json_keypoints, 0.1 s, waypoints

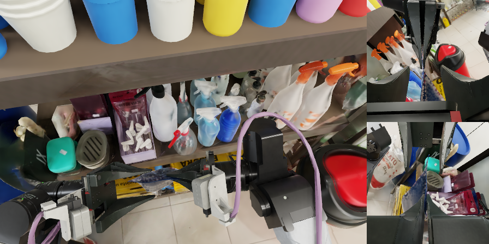R 172 -7 318, -12 98 -17, 80 19 57, 2. L 146 41 334, 9 -98 17, -84 -16 -52, 49. Camera 20 -30 816, 49 1 -87, 6 -100 2
{"right": {"points": [185.4, -124.7, 339.1, 162.8, -9.5, 312.0, 180.3, -5.2, 324.5]}, "left": {"points": [135.9, 158.7, 314.4, 117.8, 35.2, 316.4, 175.1, 46.5, 352.3]}}

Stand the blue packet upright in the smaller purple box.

{"right": {"points": [184.9, -124.8, 339.5, 163.4, -9.4, 312.7, 179.3, -5.5, 324.2]}, "left": {"points": [143.7, 154.2, 304.6, 124.5, 30.9, 309.3, 184.7, 42.4, 342.3]}}
